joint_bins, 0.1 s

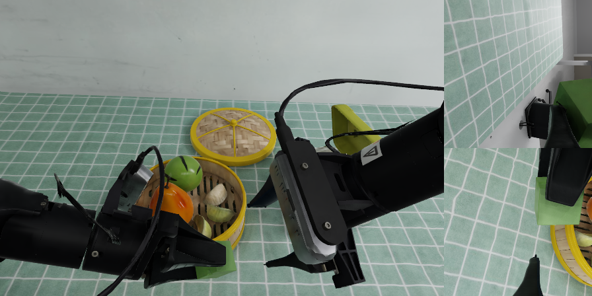R joints 32 80 -70 30 60 -86, 230 -38 227, 12 59 -80, 92 24 31, 62. L joints -20 77 -40 -80 56 34, 212 31 191, 8 -90 -42, -12 -43 89, 37. Camera 27 18 530, 74 0 -67, 2 -100 2

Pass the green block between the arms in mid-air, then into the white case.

129 126 130 129 126 128 158 128 128 128 128 128 128 82
